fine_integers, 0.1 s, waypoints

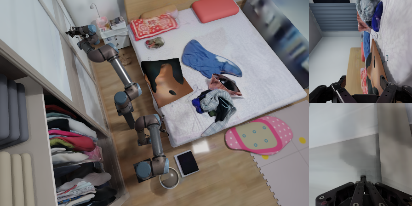R 312 -1185 628, 89 -39 -25, 40 92 0, 0. L -368 -146 161, -68 -73 0, 1 -1 -100, 83. Camera -74 370 1977, -13 -36 -93, -94 34 0
31177,-118528,62848,3796,17891,-2896,0,-36782,-14620,16117,-7167,-17828,17948,8331

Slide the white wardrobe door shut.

31621,-118478,62648,3778,17884,-2921,0,-36862,-14545,16143,-7170,-17764,18008,8291
